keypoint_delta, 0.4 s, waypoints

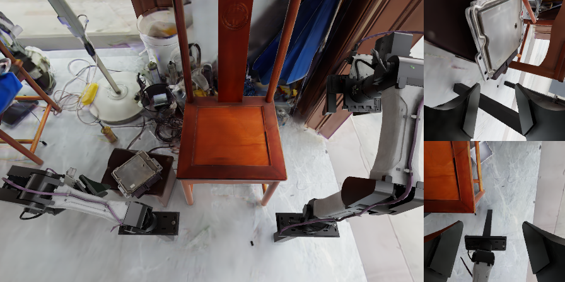R 376 565 408, -1 89 46, 100 2 -1, 87. L -457 947 285, 52 54 66, 53 -81 25, 52. Camera 1297, -1 88 48, 100 1 0

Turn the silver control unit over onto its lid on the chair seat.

R500500500 L491556527519472491541491482
